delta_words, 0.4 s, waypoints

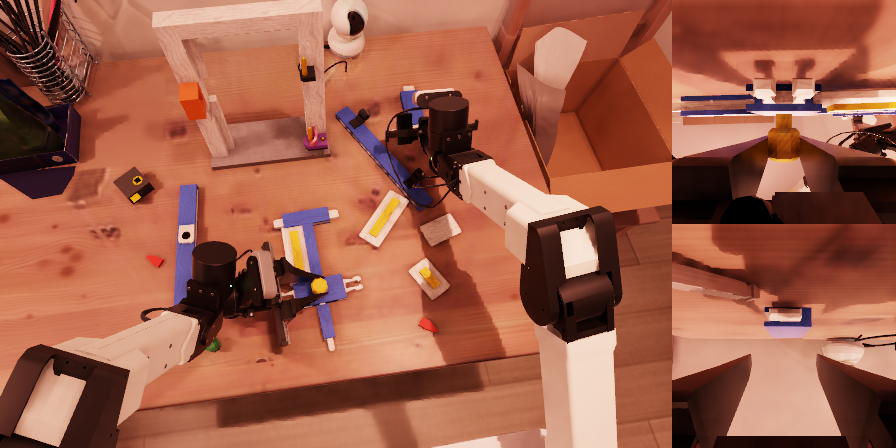R 175 705 549, -8 52 85, -99 1 -10, 53. L -26 709 196, 91 36 22, -22 -3 97, 26. Camera 752, 0 91 40, 100 0 0

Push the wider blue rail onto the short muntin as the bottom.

R left 2 down 11 away 6 tipaway 1 ccw 1 open 1 L left 1 down 14 near 8 tipnear 3 tipleft 1 close 26
